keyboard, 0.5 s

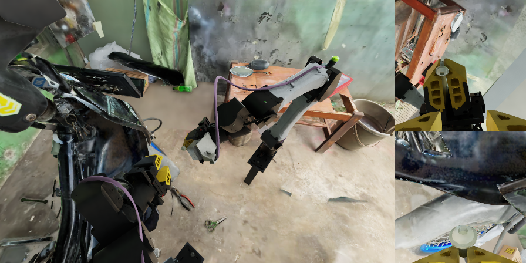R -30 484 296, -85 52 -4, -47 -73 49, 4. L -92 431 205, 30 35 88, -40 -80 46, 28. Camera 1151, 0 81 58, 100 0 0

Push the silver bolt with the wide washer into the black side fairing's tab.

R> a9 r1 s19 i2 q2 x4 L> d5 f2 w2 e1 l1
